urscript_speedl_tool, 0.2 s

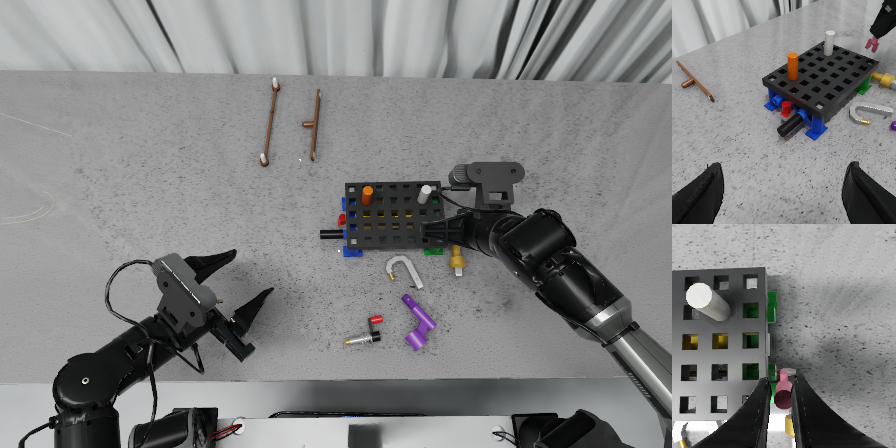R 203 628 254, -4 86 50, 100 2 3, 10. L -122 580 154, 64 37 67, 71 5 -70, 67. Camera 740, 0 93 37, 100 0 0

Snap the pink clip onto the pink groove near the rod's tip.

speedl(in_tool([-0.005, 0.009, 0.028, 0.12, -0.05, 0.05]), a=5) # right
rq_move(255) # right
speedl(in_tool([0.000, 0.000, 0.000, 0.00, 0.00, 0.00]), a=5) # left
rq_move(80) # left
